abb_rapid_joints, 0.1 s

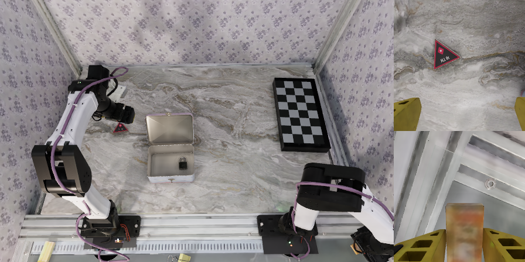R joints -114 77 41 -46 -9 -46, -70 -525 41, 8 -20 -98, -92 -38 0, 29. L joints -1 93 83 -63 4 13, 355 293 159, 28 -7 -96, -23 -97 1, 79. Camera -175 0 952, 51 1 -86, 0 -100 -1
T_ROB_R: MoveAbsJ [-114.0,76.6,41.1,-45.6,-9.3,-45.7], vmax, fine, tool0;
T_ROB_R: g_MoveTo 28.7;
T_ROB_L: MoveAbsJ [-1.5,93.3,82.7,-62.8,4.5,13.4], vmax, fine, tool0;
T_ROB_L: g_MoveTo 79.0;

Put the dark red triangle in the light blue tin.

T_ROB_R: MoveAbsJ [-114.0,75.7,42.9,-48.3,-9.3,-45.8], vmax, fine, tool0;
T_ROB_R: g_MoveTo 21.4;
T_ROB_L: MoveAbsJ [2.2,95.9,76.0,-52.8,8.1,19.9], vmax, fine, tool0;
T_ROB_L: g_MoveTo 80.2;
